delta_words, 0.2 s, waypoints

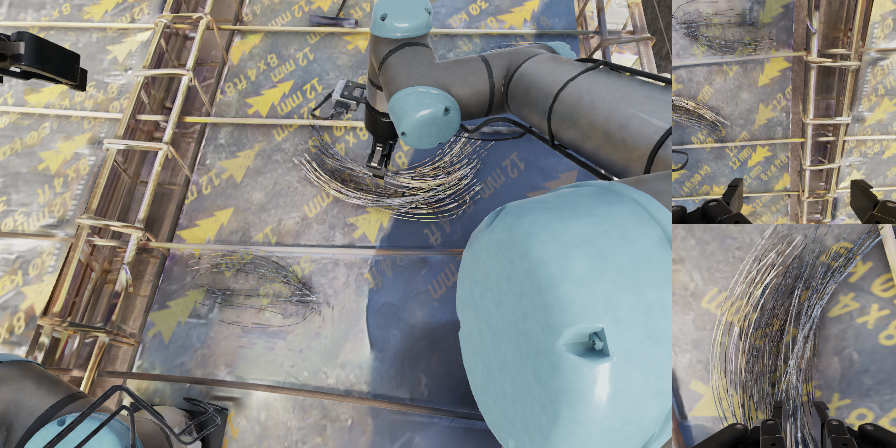R 44 709 441, -4 100 -9, 34 10 94, 28. L -326 344 335, 4 89 46, -99 -3 14, 87. Camera 767, -5 91 42, 100 6 0

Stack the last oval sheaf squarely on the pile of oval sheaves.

R left 28 up 40 near 45 tipaway 0 open 16 L open 1
